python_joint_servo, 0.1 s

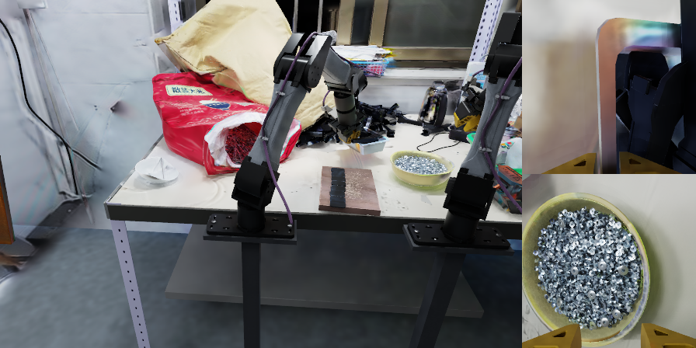R joints -31 106 92 -78 -29 -36, 328 -339 163, 23 42 -88, 13 -91 -40, 24. L joints -32 126 98 -37 2 -62, 438 -51 66, 34 -25 -90, 43 -82 39, 6. Camera -678 155 521, 88 7 -47, 8 -100 0
right.servo_j([-0.548, 1.843, 1.598, -1.355, -0.498, -0.636])
right.gripper.move(0.024)
left.servo_j([-0.556, 2.191, 1.709, -0.646, 0.036, -1.085])
left.gripper.move(0.006)

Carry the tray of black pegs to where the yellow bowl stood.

right.gripper.move(0.025)
left.servo_j([-0.559, 2.155, 1.708, -0.647, 0.033, -1.087])
left.gripper.move(0.001)
